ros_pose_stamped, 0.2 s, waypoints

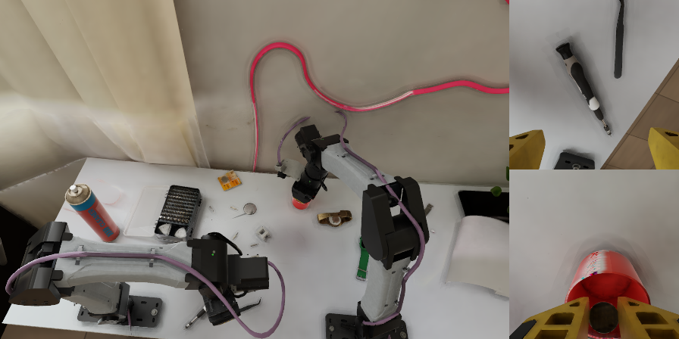R 351 -144 57, 2 11 -99, 89 -46 -3, 18. L 37 53 122, -1 0 -100, -91 -43 1, 70. Camera -95 -19 878, 53 2 -85, 8 -100 2
right_pose: {position: {x: 0.3509, y: -0.1439, z: 0.0565}, orientation: {x: -0.852, y: -0.520, z: -0.038, w: 0.043}}
right_gripper: {position: 0.0184}
left_pose: {position: {x: 0.0372, y: 0.0533, z: 0.1225}, orientation: {x: 0.844, y: -0.536, z: -0.002, w: 0.003}}
left_gripper: {position: 0.0700}

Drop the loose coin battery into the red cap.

right_pose: {position: {x: 0.3522, y: -0.1491, z: 0.0643}, orientation: {x: -0.847, y: -0.527, z: -0.054, w: 0.034}}
right_gripper: {position: 0.0138}
left_pose: {position: {x: 0.0372, y: 0.0532, z: 0.1227}, orientation: {x: 0.844, y: -0.536, z: -0.003, w: 0.002}}
